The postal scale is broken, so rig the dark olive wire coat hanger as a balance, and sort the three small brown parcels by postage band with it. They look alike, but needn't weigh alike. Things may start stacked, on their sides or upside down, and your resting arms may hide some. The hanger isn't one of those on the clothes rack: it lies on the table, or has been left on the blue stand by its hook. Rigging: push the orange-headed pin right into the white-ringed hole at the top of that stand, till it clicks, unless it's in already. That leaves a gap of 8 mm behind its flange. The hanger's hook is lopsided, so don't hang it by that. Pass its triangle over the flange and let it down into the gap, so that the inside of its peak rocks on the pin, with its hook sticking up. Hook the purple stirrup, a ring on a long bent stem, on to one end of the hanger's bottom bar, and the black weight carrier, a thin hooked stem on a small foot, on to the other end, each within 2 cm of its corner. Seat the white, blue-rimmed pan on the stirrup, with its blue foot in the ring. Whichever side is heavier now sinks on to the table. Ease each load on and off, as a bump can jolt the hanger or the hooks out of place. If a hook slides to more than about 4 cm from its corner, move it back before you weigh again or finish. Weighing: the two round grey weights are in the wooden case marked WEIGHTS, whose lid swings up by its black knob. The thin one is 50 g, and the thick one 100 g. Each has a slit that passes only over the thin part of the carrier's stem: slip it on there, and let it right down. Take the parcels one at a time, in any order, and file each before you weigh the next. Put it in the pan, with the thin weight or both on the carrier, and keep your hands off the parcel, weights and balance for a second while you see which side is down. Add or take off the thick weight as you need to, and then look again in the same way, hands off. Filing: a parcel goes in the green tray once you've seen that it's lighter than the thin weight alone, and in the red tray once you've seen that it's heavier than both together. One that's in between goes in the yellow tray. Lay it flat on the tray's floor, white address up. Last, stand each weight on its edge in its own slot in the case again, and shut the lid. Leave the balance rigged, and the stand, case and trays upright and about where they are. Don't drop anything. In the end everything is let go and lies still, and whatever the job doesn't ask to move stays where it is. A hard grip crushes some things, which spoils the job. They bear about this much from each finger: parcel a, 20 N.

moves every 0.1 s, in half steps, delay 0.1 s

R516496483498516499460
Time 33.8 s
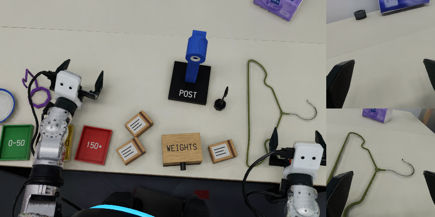C569 R570661301519525595597483485083e541649215 L445662344526516595594519471083e434650252

R534492465497532497460
R546490451497544497472
R550488450496548495491
R550500450495548495500
R550510448495548495500
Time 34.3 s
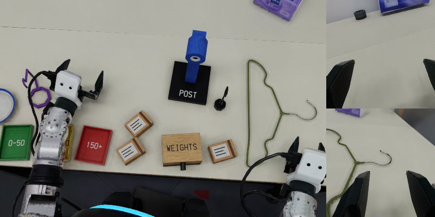C569 R578660293543526586590481461043e536650213 L445662344526516595594519471083e434650252

R546528449495544495500
R541532455495540495500
R535534463495532495500
R527530469495526497500
R521522477497520497500
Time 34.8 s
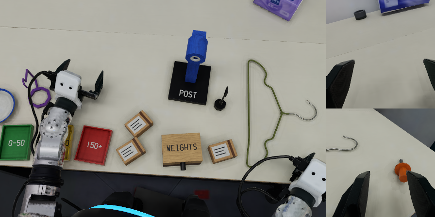C569 R587666284567528569574477437043e531652213 L445662344526516595594519471083e434650252

R515518485499516498500
R513514488499512498500
R510514491499510498500
R508512491499510498500
R506512492499508498500
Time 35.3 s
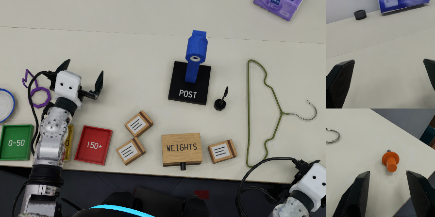C569 R590669280575527561567475430043e529653214 L445662344526516595594519471083e434650252

R508512491498508499500
R505508495498506499500
R501506498
hold
hold
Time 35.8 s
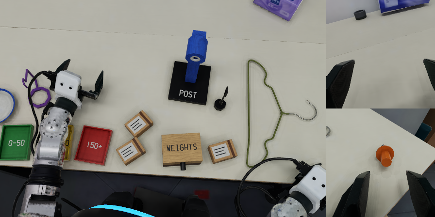C569 R591671279578528557563474427043e528653215 L445662344526516595594519471083e434650252

hold
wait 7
R509500508504492501500
R518500513506484500500
R526504518506488500500
R525506516504494501500
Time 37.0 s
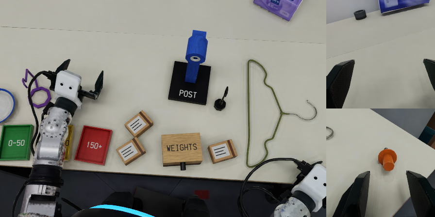C569 R593671280575526561566474430043e530653215 L445662344526516595594519471083e434650252

R521510515
R517506508
R514506506
R514504506
R517502508
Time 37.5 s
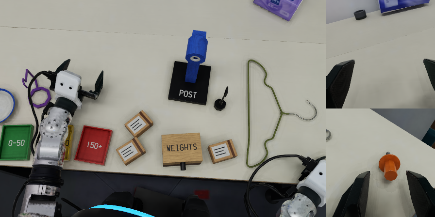C569 R596673284573525563568475431043e534652218 L445662344526516595594519471083e434650252

R517504508
R514502504
R509502502
R506498498
R504496499502502501460
